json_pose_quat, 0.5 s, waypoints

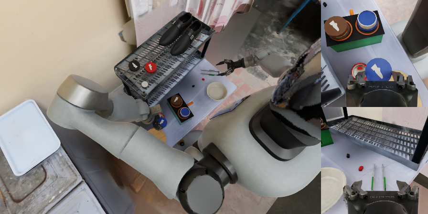R 359 -488 50, 55 60 -58, 74 -68 0, 86. L 280 102 126, -18 -31 -93, -92 39 4, 67. Camera 88 256 1091, 27 -21 -94, -62 -79 0
{"right": {"position": [0.359, -0.488, 0.050], "rotation": [0.186, -0.813, -0.357, -0.421], "gripper": 0.086}, "left": {"position": [0.280, 0.102, 0.126], "rotation": [0.163, 0.544, -0.819, 0.084], "gripper": 0.067}}

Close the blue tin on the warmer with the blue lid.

{"left": {"position": [0.283, -0.024, 0.152], "rotation": [0.159, 0.409, -0.896, 0.073], "gripper": 0.056}}
